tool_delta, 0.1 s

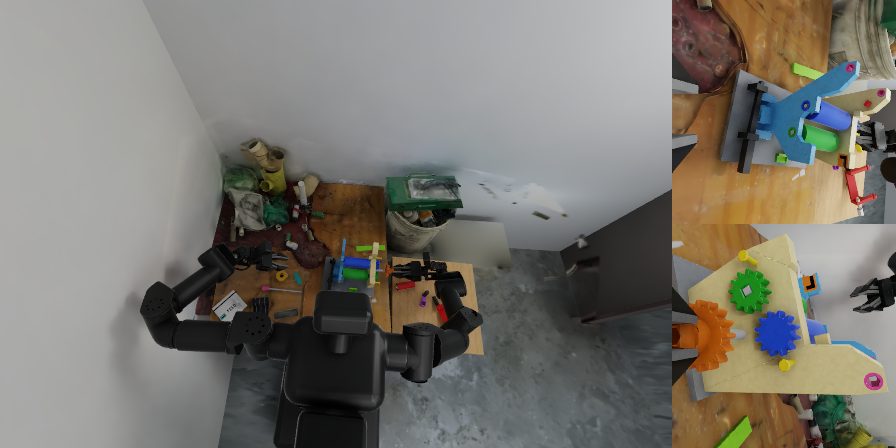R 303 1327 450, -96 26 7, 12 20 97, 18. L -197 1203 443, 77 63 8, 11 0 -99, 30. Camera 1424, 2 88 47, 100 -2 0

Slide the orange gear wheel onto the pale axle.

R499500504500500500482 L500500500500500500501
